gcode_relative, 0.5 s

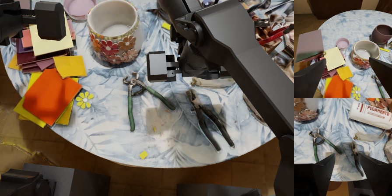R 305 -87 157, 17 2 -99, 16 -99 0, 50. L 353 247 282, 77 1 -64, 0 -100 -1, 86. Camera 50 -20 678, 34 4 -94, 10 -99 0

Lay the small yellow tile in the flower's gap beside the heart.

T1 G91 G1 X26.3 Y-91.4 Z74.1 A0.4 B-7.7 C-0.1 S50.0
